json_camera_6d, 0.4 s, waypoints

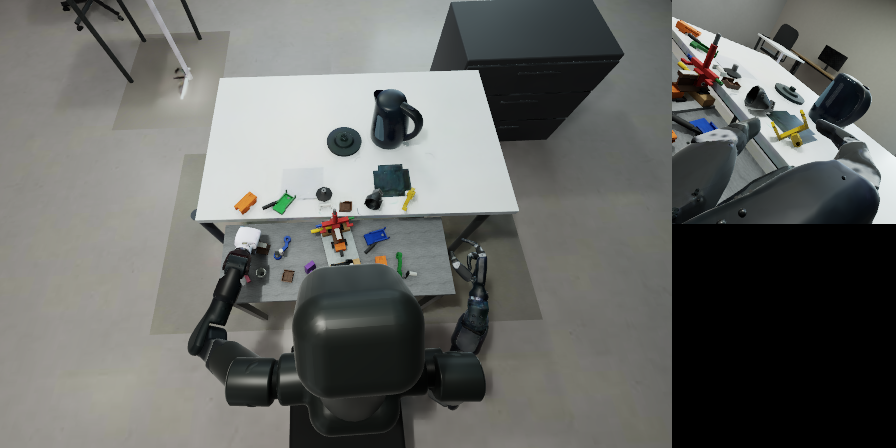R 388 76 983, -68 -66 33, 61 -75 -24, 45, tips -1 94 168, -4 160 182, -10 98 117, -31 99 119, -48 100 120. L -308 80 1193, -17 38 91, 21 -89 41, 21, tips -7 113 157, -6 161 167, 8 110 110, 33 113 109, 41 114 111. Camera 1092, -2 -40 -92
{"right": {"position": [0.388, 0.076, 0.983], "rotation": [-0.407, -0.040, -0.913, 0.613, -0.752, -0.240], "gripper": 0.045, "thumb": [-0.001, 0.094, 0.168], "index": [-0.004, 0.160, 0.182], "middle": [-0.010, 0.098, 0.117], "ring": [-0.031, 0.099, 0.119], "little": [-0.048, 0.100, 0.120]}, "left": {"position": [-0.308, 0.080, 1.193], "rotation": [-0.963, -0.260, -0.068, 0.211, -0.887, 0.411], "gripper": 0.021, "thumb": [-0.007, 0.113, 0.157], "index": [-0.006, 0.161, 0.167], "middle": [0.008, 0.110, 0.110], "ring": [0.033, 0.113, 0.109], "little": [0.041, 0.114, 0.111]}}

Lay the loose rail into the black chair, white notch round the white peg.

{"right": {"position": [0.388, 0.076, 0.983], "rotation": [-0.407, -0.040, -0.912, 0.612, -0.753, -0.240], "gripper": 0.050, "thumb": [-0.001, 0.095, 0.168], "index": [-0.004, 0.159, 0.182], "middle": [-0.010, 0.098, 0.117], "ring": [-0.031, 0.099, 0.119], "little": [-0.048, 0.100, 0.120]}, "left": {"position": [-0.312, 0.065, 1.169], "rotation": [-0.965, -0.249, -0.079, 0.200, -0.898, 0.391], "gripper": 0.000, "thumb": [-0.007, 0.113, 0.157], "index": [-0.007, 0.160, 0.167], "middle": [0.008, 0.110, 0.110], "ring": [0.033, 0.113, 0.109], "little": [0.041, 0.114, 0.111]}}
